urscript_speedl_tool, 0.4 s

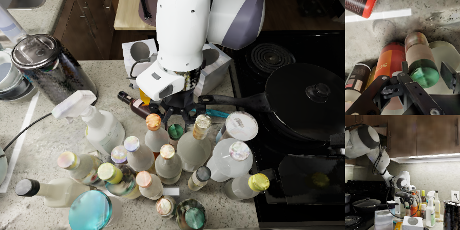R 10 482 201, -2 97 -26, 100 0 -10, 51. Camera 592, 0 90 45, 100 0 0

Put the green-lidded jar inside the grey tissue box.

speedl(in_tool([0.000, 0.000, 0.000, 0.00, -0.01, 0.00]), a=5)
rq_move(223)
